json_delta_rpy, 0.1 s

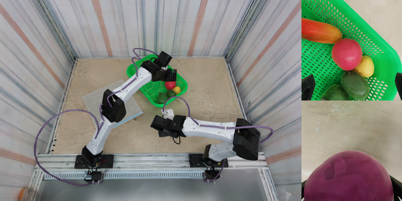R 160 -95 83, 41 1 -91, 16 -98 7, 76. L 447 -99 155, 41 -40 -82, -23 -91 33, 96. Camera -165 3 956, 49 0 -87, -1 -100 0

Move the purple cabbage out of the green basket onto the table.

{"right": {"position": {"x": -0.1, "y": 0.2, "z": -6.5}, "grip": 0.74}, "left": {"position": {"x": 2.4, "y": -2.2, "z": -13.3}, "rotation": {"roll": 0.0, "pitch": -0.2, "yaw": -0.2}}}
